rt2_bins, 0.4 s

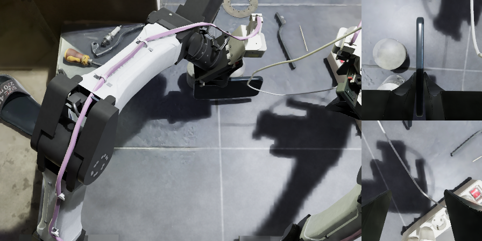R 325 -324 137, 27 64 -72, 92 -39 0, 86. L 362 -97 98, -3 -68 -74, -99 -7 10, 11. Camera -2 -6 848, 34 1 -94, 1 -100 0

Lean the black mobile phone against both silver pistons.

0 128 128 128 128 128 128 0 132 134 125 131 147 131 255
